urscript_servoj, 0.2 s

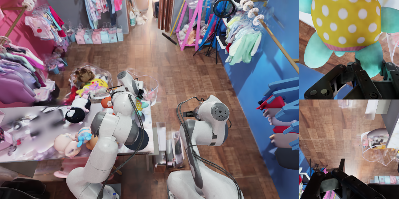R joints -4 -64 -8 -160 -4 126 -10, 345 -311 412, 48 0 -88, -1 100 0, 88. L joints -43 41 31 -94 -51 133 68, 688 -7 123, 13 -31 -94, 83 56 -7, 33. Camera -136 -31 1270, 57 -3 -82, -6 -100 0
servoj([-0.0658, -1.1119, -0.1312, -2.7920, -0.0650, 2.1920, -0.1682]) # right
rq_move(0) # right
servoj([-0.7464, 0.7126, 0.5408, -1.6401, -0.8842, 2.3226, 1.1936]) # left
rq_move(160) # left

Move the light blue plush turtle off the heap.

servoj([-0.7094, 0.7764, 0.5015, -1.5957, -0.9174, 2.3513, 1.2378]) # left
rq_move(255) # left
